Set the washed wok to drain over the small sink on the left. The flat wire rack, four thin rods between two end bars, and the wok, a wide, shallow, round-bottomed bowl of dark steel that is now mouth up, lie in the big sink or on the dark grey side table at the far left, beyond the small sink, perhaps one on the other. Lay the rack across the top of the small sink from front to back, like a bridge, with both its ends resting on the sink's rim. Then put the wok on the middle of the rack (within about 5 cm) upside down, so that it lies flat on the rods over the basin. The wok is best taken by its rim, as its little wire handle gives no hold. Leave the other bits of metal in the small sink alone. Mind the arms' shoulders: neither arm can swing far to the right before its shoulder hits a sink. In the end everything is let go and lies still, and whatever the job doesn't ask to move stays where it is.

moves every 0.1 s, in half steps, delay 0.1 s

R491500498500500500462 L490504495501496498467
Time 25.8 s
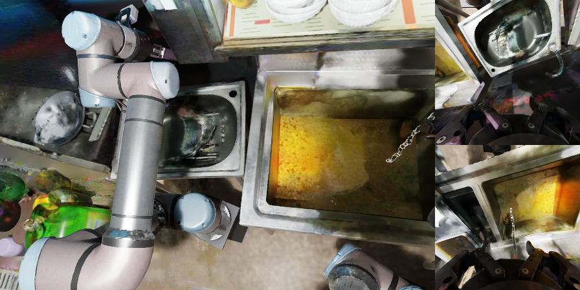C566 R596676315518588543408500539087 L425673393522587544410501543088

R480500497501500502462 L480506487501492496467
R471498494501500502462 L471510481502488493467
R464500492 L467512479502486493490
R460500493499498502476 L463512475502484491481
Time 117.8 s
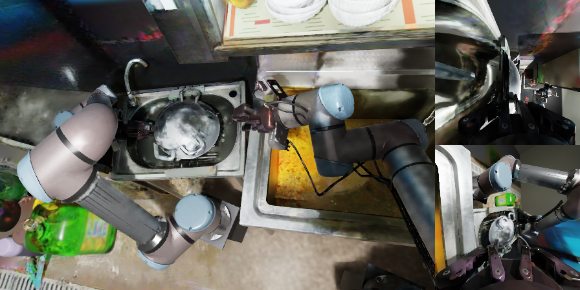C566 R472696341421559518443419513050 L392739361599514499514401501016

L499512502502500512490
L499510502502500512490
L499510502502500512490
L499508502502500512490
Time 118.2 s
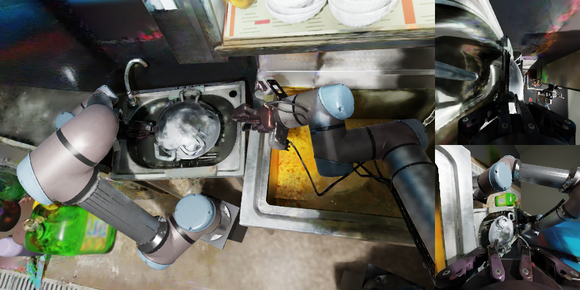C566 R472696341421559518443419513050 L392741361598519499519402501017

L499508502502500512490
L499508502502500512490
L499510502501500510490
L499510502501500510490
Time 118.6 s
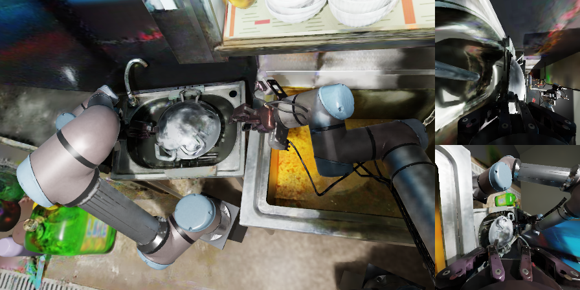C566 R472696341421559518443419513050 L392742361597524499524403501018

L499510502501500510490
L499508502502500512490
L499508502502500512490
L499508502502500512490
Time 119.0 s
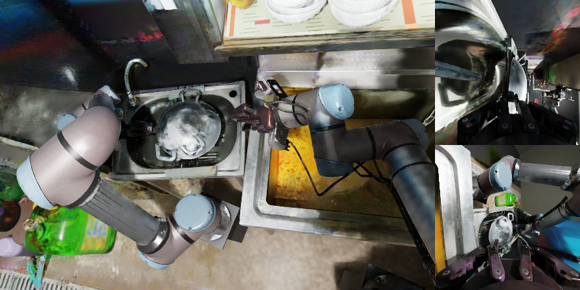C566 R472696341421559518443419513050 L392743362596528499528404501018

L499506502503500510490
L499504502502500508490
hold
hold
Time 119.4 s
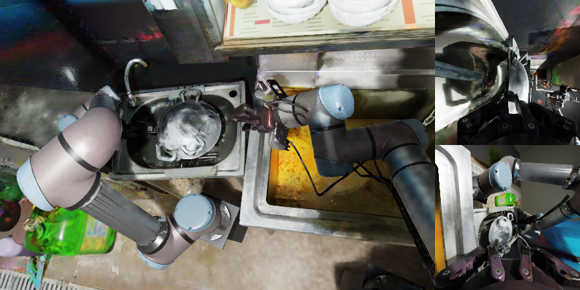C566 R472696341421559518443419513050 L392744362595531499531405500019

hold
hold
hold
hold
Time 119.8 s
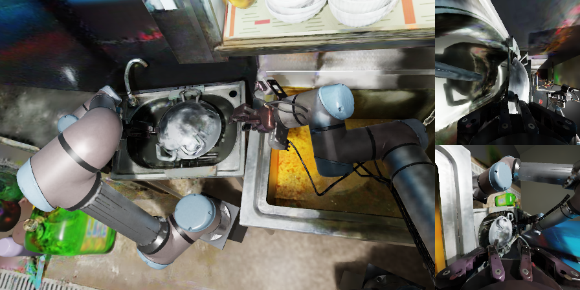C566 R472696341421559518443419513050 L392744362595532499532405500019

hold
hold
hold
L500500500499500498523
L500500500499500498523
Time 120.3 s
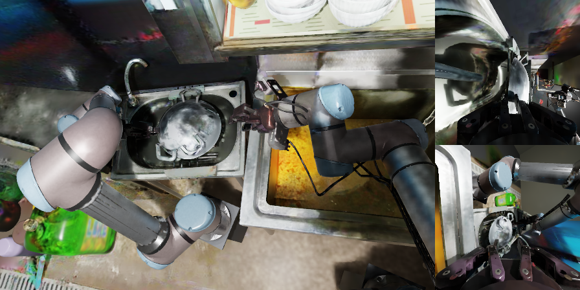C566 R472696341421559518443419513050 L391744362594533499533406500019

L500500500499500498523
L500502500499500498523
L500502500500498500515
hold
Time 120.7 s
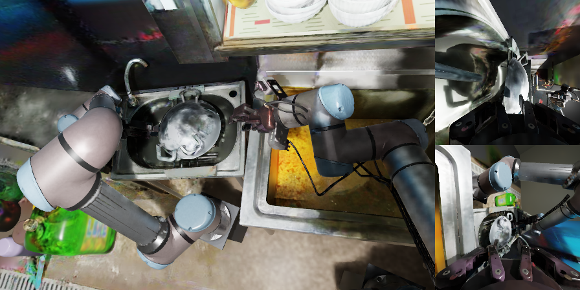C566 R472696341421559518443419513050 L391744362595532499532405500041

hold
hold
hold
hold
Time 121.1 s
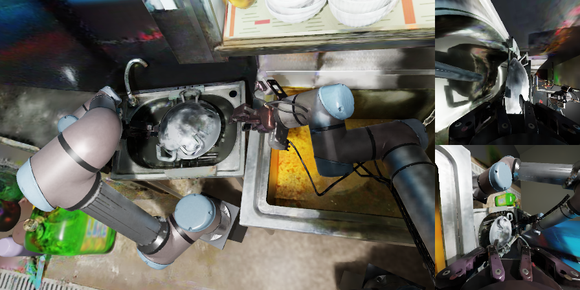C566 R472696341421559518443419513050 L391744362595532500532405500042

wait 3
L487498500499502511500
L475498499501502523500
L475498499499502523500
L473488500501500525500
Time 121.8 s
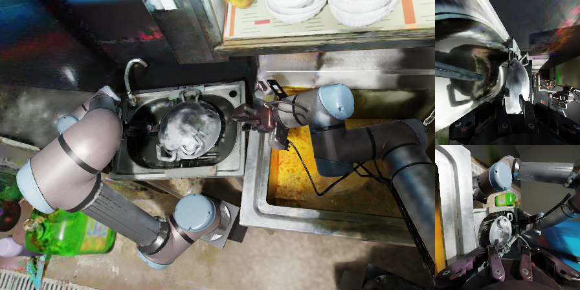C566 R472696341421559518443419513050 L390744362593536499536407500042

L473480500500500521500
L473472500500500521500
L473466500499500519500
L475466501501500518500
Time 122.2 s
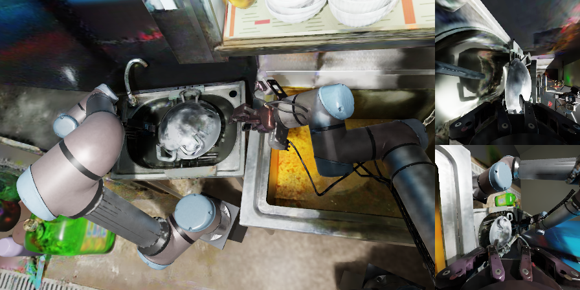C566 R472696341421559518443419513050 L387742362590545499545410500042

L477462501500500515500
L479460500500500513500
L479458500500500513500
L481456499499500511500
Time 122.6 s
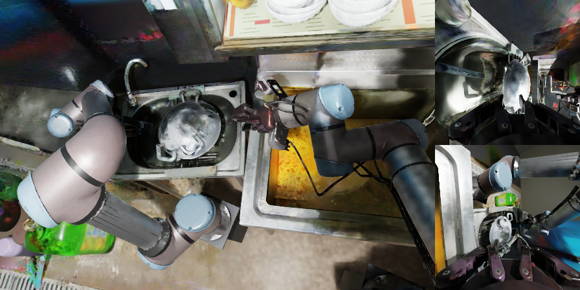C566 R472696341421559518443419513050 L384738362586551499551414499042

L481454499501500510500
L481454499501500510500
L485462500500500508500
L490474501
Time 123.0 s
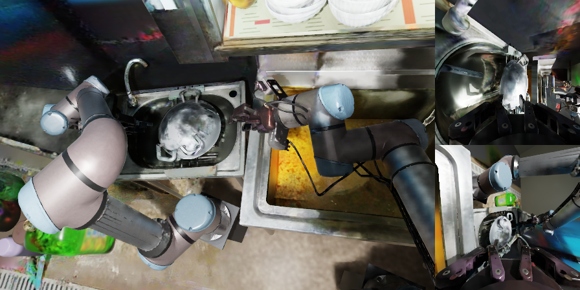C566 R472696341421559518443419513050 L382732362584554500554416499042

L494484500
L496492501
L498496501
hold
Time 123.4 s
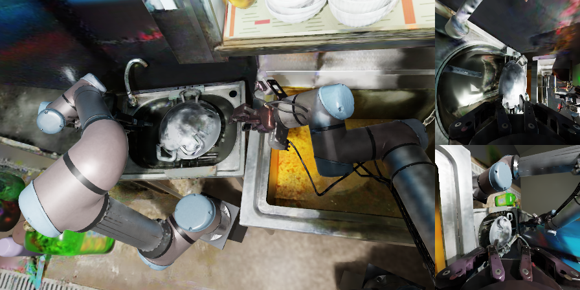C566 R472696341421559518443419513050 L381730362583556500556417499042

hold
hold
hold
hold
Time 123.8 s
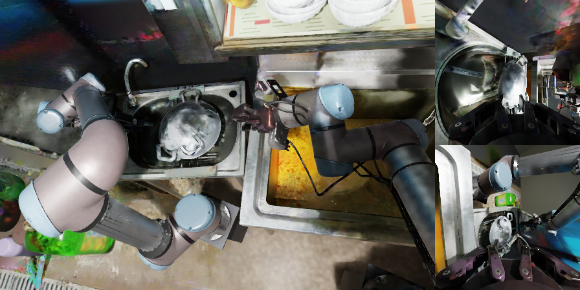C566 R472696341421559518443419513050 L381730362583556500556417499042

hold
hold
hold
hold
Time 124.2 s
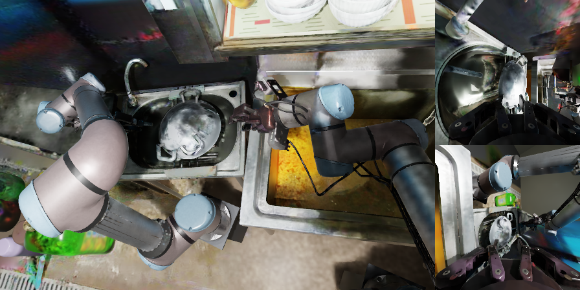C566 R472696341421559518443419513050 L381730362583556500556417499042

hold
hold
hold
hold
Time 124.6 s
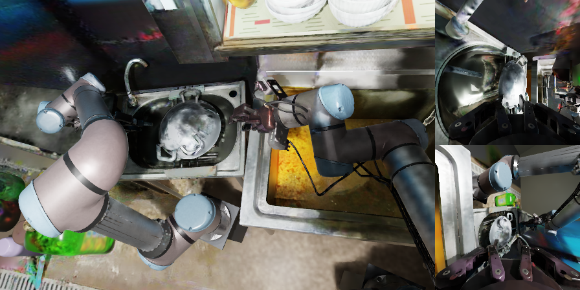C566 R472696341421559518443419513050 L381730362583556500556417499042

done
